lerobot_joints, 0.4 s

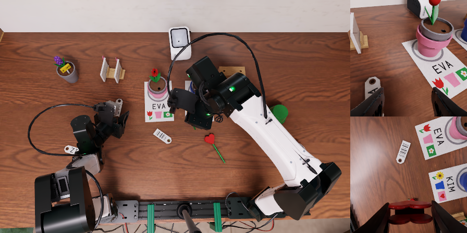R joints 35 96 97 -76 -13 -38, 268 -19 247, 8 32 -95, 96 -26 -1, 40. L joints 12 86 17 37 37 14, 342 218 95, 79 -44 -43, -45 -89 10, 47. Camera 32 51 926, 33 -3 -94, -2 -100 3
{"right_j1.pos": 35.0, "right_j2.pos": 96.4, "right_j3.pos": 97.4, "right_j4.pos": -76.1, "right_j5.pos": -12.6, "right_j6.pos": -37.7, "right_grip.pos": 44, "left_j1.pos": 12.1, "left_j2.pos": 85.6, "left_j3.pos": 17.1, "left_j4.pos": 37.1, "left_j5.pos": 37.4, "left_j6.pos": 13.6, "left_grip.pos": 52}

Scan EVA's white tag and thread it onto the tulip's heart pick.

{"right_j1.pos": 35.0, "right_j2.pos": 96.4, "right_j3.pos": 97.4, "right_j4.pos": -76.1, "right_j5.pos": -12.6, "right_j6.pos": -37.7, "right_grip.pos": 0, "left_j1.pos": 10.0, "left_j2.pos": 89.1, "left_j3.pos": 17.9, "left_j4.pos": 39.7, "left_j5.pos": 20.9, "left_j6.pos": 9.8, "left_grip.pos": 53}
